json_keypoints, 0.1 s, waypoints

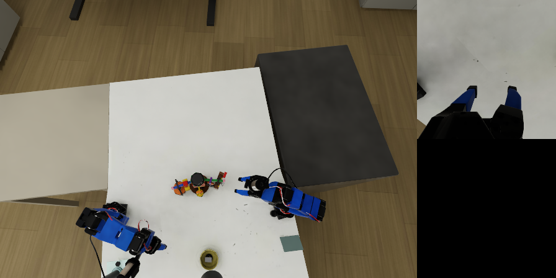R 68 -149 132, 35 72 -60, 92 -39 6, 33. L -85 148 93, -2 -3 -100, -58 -82 4, 45. Camera -25 -43 894, 33 -1 -94, -8 -100 -1
{"right": {"points": [26.3, -236.1, 204.2, 43.6, -139.1, 130.8, 91.8, -159.8, 133.7]}, "left": {"points": [-82.2, 151.4, 213.1, -103.4, 121.1, 94.4, -66.1, 174.0, 91.9]}}

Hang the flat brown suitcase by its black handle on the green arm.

{"done": true}
